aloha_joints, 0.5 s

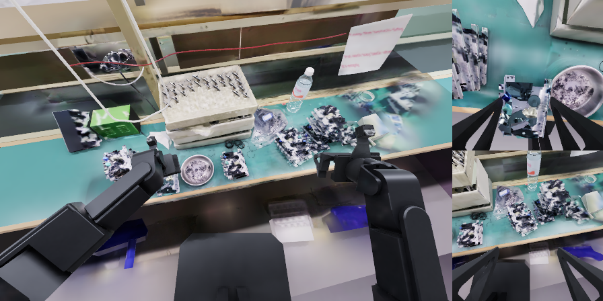R joints 14 13 -9 -122 -16 0 64, 445 -284 209, 70 0 -71, 0 -100 -1, 99. L joints 11 -30 -41 96 39 56 -66, 468 252 64, 23 6 -97, 32 -95 1, 79. Torso joints 12. Base. Camera 219 24 647, 50 1 -87, 0 -100 -1
[0.188, -0.527, -0.707, 1.674, 0.681, 0.976, -1.149, 0.79, 0.252, 0.229, -0.156, -2.126, -0.282, 0.004, 1.112, 0.99, 0.012, 0.000, 0.000, 0.000]

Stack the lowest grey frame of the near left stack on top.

[0.186, -0.537, -0.711, 1.688, 0.673, 0.978, -1.149, 0.60, 0.252, 0.229, -0.156, -2.126, -0.282, 0.004, 1.112, 0.99, 0.012, 0.000, 0.000, -0.001]
